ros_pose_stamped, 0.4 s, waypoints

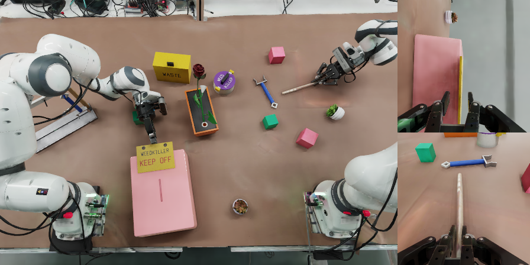R 555 -562 16, -21 68 -70, 96 29 0, 12. L 221 212 106, -96 -29 0, 1 -3 100, 34. Camera -77 22 1045, 34 0 -94, -1 -100 0
right_pose: {position: {x: 0.5548, y: -0.5625, z: 0.0163}, orientation: {x: -0.549, y: -0.740, z: -0.231, w: 0.311}}
right_gripper: {position: 0.0124}
left_pose: {position: {x: 0.2207, y: 0.2122, z: 0.1058}, orientation: {x: 0.574, y: -0.413, z: -0.428, w: 0.563}}
left_gripper: {position: 0.0338}

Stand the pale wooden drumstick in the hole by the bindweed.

right_pose: {position: {x: 0.5536, y: -0.5626, z: 0.0153}, orientation: {x: -0.550, y: -0.743, z: -0.226, w: 0.309}}
right_gripper: {position: 0.0001}
left_pose: {position: {x: 0.2023, y: 0.2074, z: 0.1063}, orientation: {x: 0.572, y: -0.419, z: -0.415, w: 0.570}}
left_gripper: {position: 0.0341}
